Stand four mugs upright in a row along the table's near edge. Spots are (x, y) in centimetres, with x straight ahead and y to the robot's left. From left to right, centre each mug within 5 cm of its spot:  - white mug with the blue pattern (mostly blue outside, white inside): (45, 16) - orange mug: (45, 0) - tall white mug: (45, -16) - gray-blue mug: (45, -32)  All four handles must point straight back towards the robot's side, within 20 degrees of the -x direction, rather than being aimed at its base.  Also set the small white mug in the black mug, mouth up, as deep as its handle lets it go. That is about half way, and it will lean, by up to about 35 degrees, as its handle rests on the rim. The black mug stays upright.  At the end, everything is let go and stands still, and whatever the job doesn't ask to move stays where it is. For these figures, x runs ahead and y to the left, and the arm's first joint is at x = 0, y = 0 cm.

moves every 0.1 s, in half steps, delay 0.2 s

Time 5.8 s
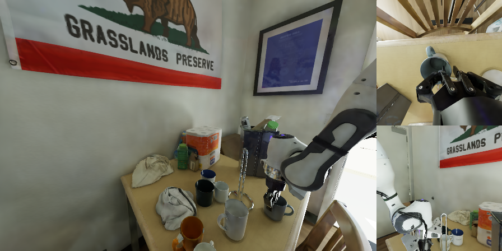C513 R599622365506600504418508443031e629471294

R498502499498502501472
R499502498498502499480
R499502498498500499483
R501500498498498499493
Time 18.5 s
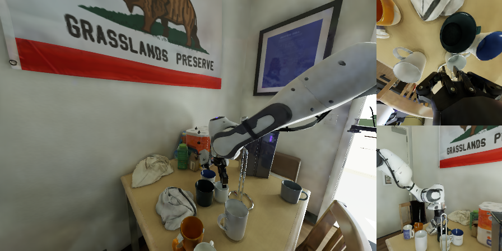C513 R547608383517599501505498600032e603489299

R504498499494504498500
R505496495494504498500
R505496495494504498500
R508496494494504498500
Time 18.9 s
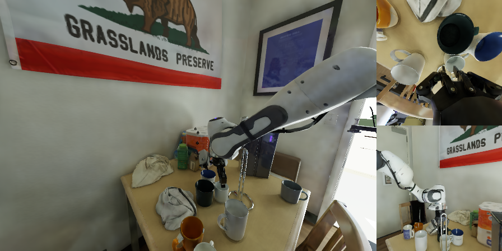C513 R546609385517599501506498600032e602491300

R507496498
R504498499
hold
hold
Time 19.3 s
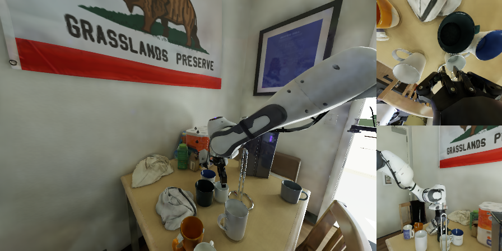C513 R547608384517599499508500600032e602491300

hold
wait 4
R503528497
R505558495
R505560495
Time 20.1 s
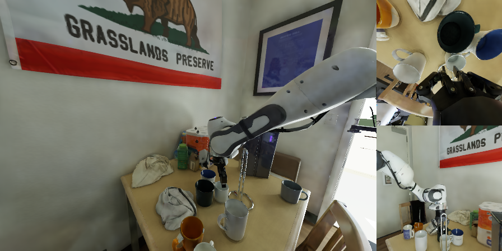C513 R547608384517598498509500600032e602491300

R504562499
R502556501
R499550502
R499544504
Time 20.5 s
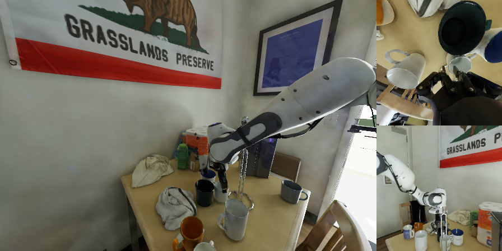C513 R548616383519598497509502600032e600494302

R497532503
R497520503
R497510503503498503495
R495504503503498505495
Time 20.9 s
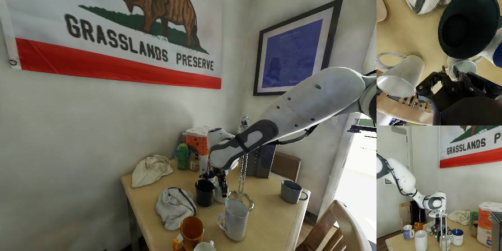C513 R549622383519598497509502600032e599497303

R495504505503498505491
R495504505503498505494
R498504501503498503475
R501504498501498502480
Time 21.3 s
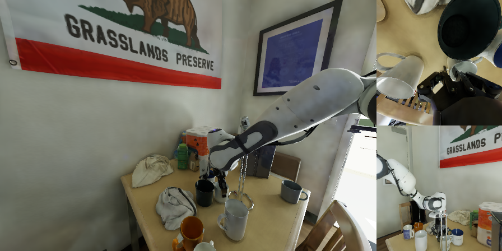C513 R549623383519598497509501600022e599497303

R503504497499498502483
R504502495500498500492
R506502493500498500493
R506502493500498500493
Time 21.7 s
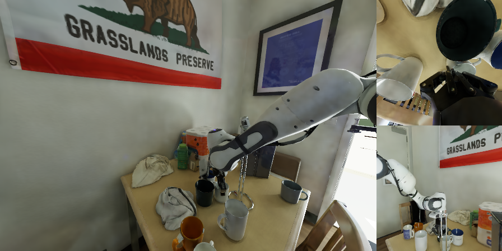C513 R548623384518598499508500600007e599497303

R506502493
R506502493
R506502493
R506502493
R510494493
R515484492
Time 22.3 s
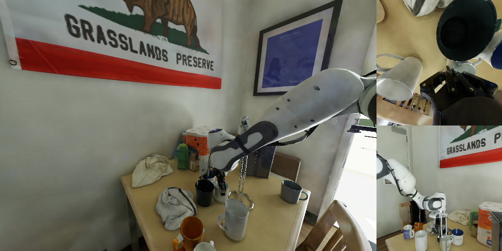C513 R548623384517598499508500600007e599497303

R522470488
R531456486
R526436489
R521418493
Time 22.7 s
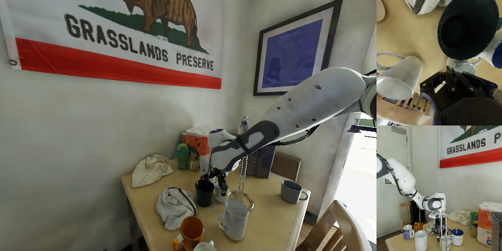C513 R549622383517598499507500600007e600496302

R516406496
R516400494
R517400492
R517400490500500494493
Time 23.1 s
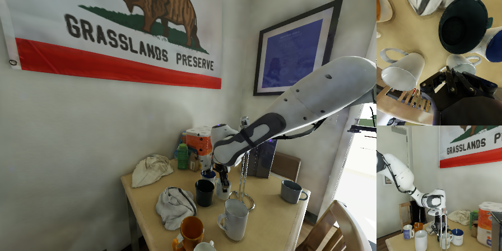C513 R550615383515599499508500600007e602491300

R519400491500490494493
R520400489502482494493
R511404484504470495493
R499406481505462495493
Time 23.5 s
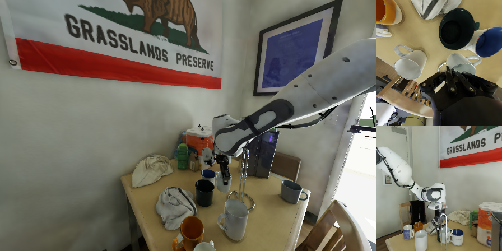C513 R550604383514599499505500600007e605486298

R481418478507454498493
R465428477506450500493
R452454484508448502493
R446474493510448503493
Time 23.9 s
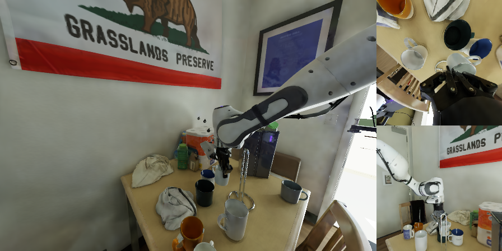C513 R547594382513599504486498599007e608482294

R463486500508464502493
R469500506506468500493
R473504513506470500493
R472508517508472500493
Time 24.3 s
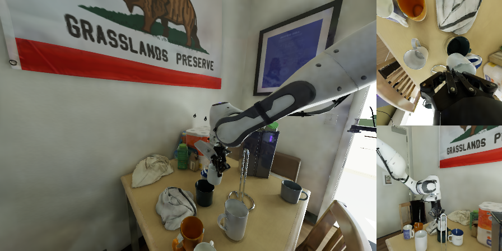C513 R539592379508599509464495593007e609480293

R477508516506478500493
R480508517506482500493
R484504518504484499493
R484502520504486499493
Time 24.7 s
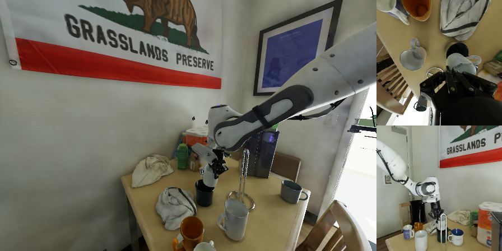C513 R535595379506599511452493587007e607482293

R484500520504488499493
R482500520506488500493
R481500522506490500493
R484496520504492499493
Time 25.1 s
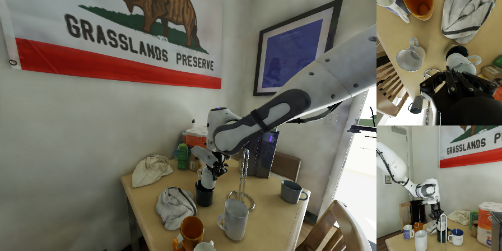C513 R534597380504599512445492583007e607483294

R488492520504496499493
R492488521
R492486521
R493486519
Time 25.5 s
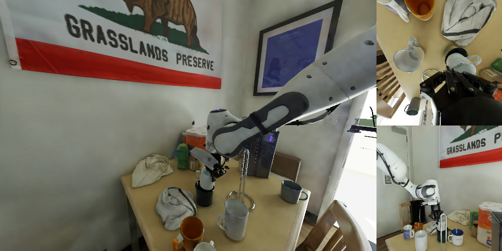C513 R533598380503599512443492582007e606483294

R493486517
R493488517
R495492511
R498498506
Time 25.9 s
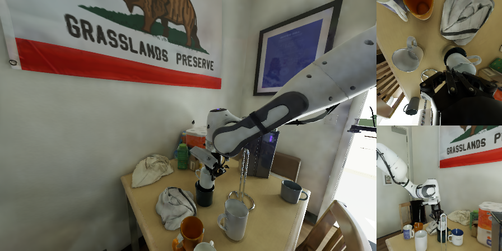C513 R532597381502599513443491581007e606483294

hold
R503502497
R503500497
R503498497
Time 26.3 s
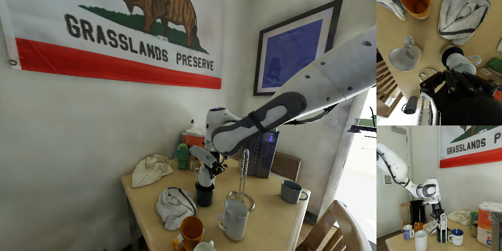C513 R531597383502599515442490581007e606484295

R503496497
hold
hold
hold
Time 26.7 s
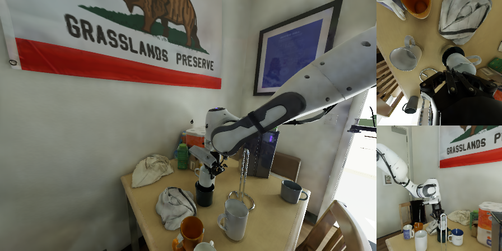C513 R531597382503599514442490581007e606484295

R499512496501500502493
R495524495502498507493
R495538495504498509493
R497550497504498514493
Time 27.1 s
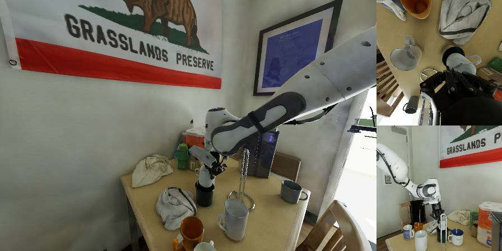C513 R531597382503599514443491581007e606484295

R501556498504500514493
R503556497504500516493
R501546496504500516493
R500538494504500516493
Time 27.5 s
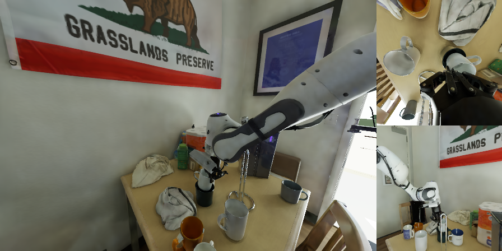C513 R531603382500599516442487581007e605485296

R500528494502500513493
R500522494502500513493
R500514494501500511524
R501508496502500509524
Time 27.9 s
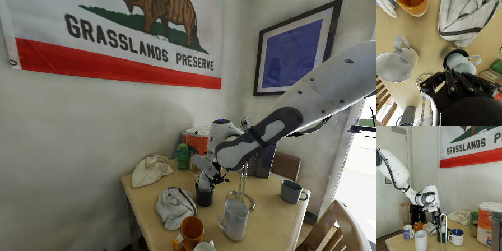C513 R531608382497598517443484581007e605487297

R501506496500498506523
R502506494500498506513
R502506494500498506500
R502506494500498506500
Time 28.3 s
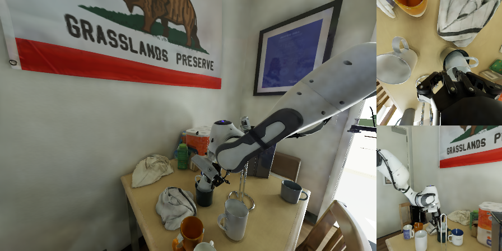C513 R531609383495598517444483581029e605487297

R504506493
R509506492
R508502494
R505498495
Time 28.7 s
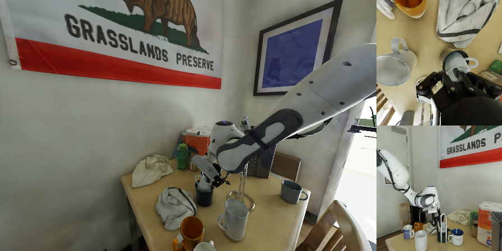C513 R530610382493598518444481581031e605487297

R503494497
R502494499
R507480498
R514466496
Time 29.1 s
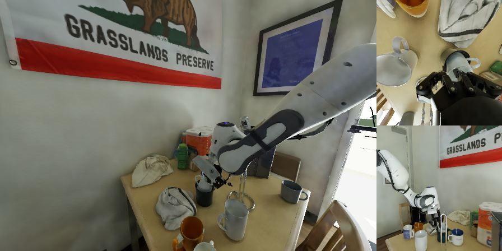C513 R531610382492598518444481580031e605486297

R521452491497500497500
R529440487493498496500
R540440463488494492500
R546442442482490489500
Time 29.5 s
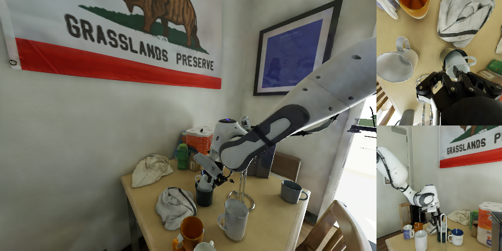C513 R532606382491598518444480580031e607483296

R546448426479488488500
R543470415479488488500
R536490417480490488500
R532506426482492489500
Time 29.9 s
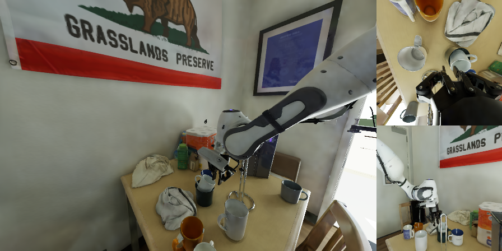C513 R537597375494599511439488578031e612478292

R524510445486494490500
R519510455490496493500
R515508463491496493500
R514506466493498494500
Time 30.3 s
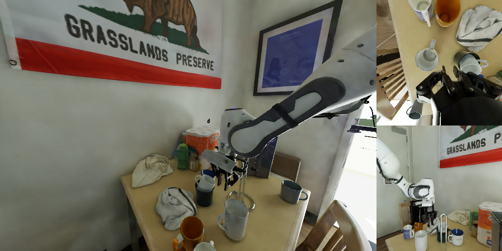C513 R541597365498600504435496576031e616474289

R513504470493498494500
R510502474495500495500
R509500476495500495500
R509500476495500495500
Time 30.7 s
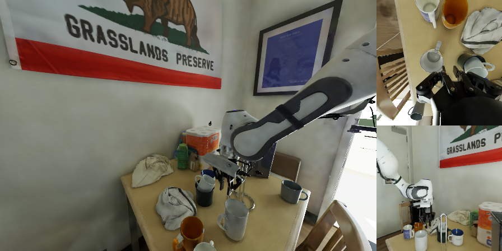C513 R543599361499600501434498575031e616473288

R509502476495500495500
R507500481495500495500
R504498487
R502496492
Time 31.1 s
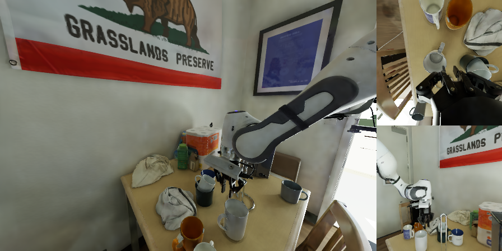C513 R543599358500600500433500574031e617473287

R502496494
R502496494
R502496494
R501496498
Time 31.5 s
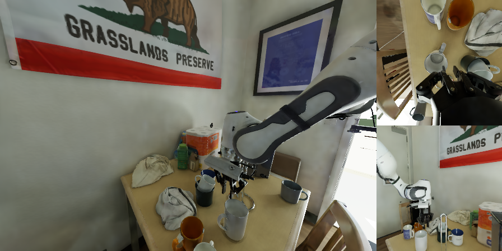C513 R544600357500600500433500574031e617472287

hold
R496498505
R496500507
R496500507
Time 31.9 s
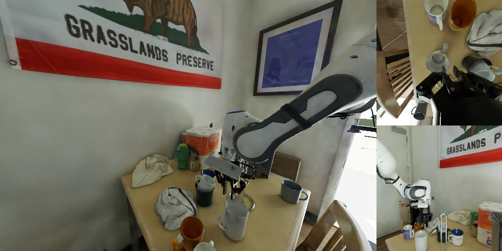C513 R544599356501600498433502574031e617472287

R496502505
R498504506
R499506504
R499506504
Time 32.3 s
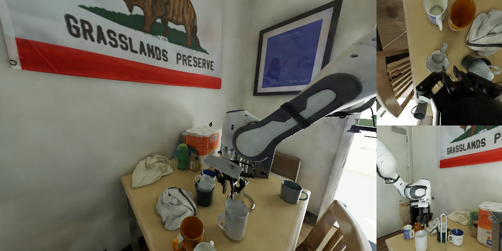C513 R544598356501600499433502574031e617472287

R497506503
R497504503
R498504501
hold
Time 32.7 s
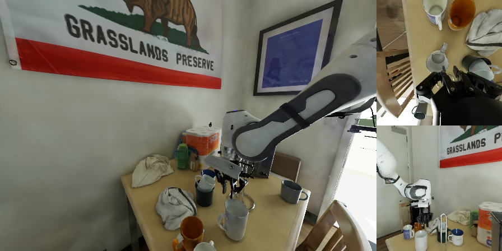C513 R544599357502600499433502575031e617472287

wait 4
R502528501
R502558501
R500586500
R497578503
